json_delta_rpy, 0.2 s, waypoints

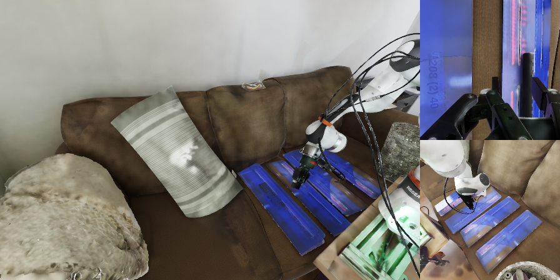R 355 -25 105, -23 60 -77, 7 80 60, 42. Camera 2 738 883, 68 -44 -59, -51 -86 5

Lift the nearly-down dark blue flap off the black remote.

{"arm": {"position": {"x": 12.3, "y": 22.6, "z": -0.9}, "rotation": {"roll": 0.7, "pitch": -1.4, "yaw": -1.5}, "grip": 0.47}}
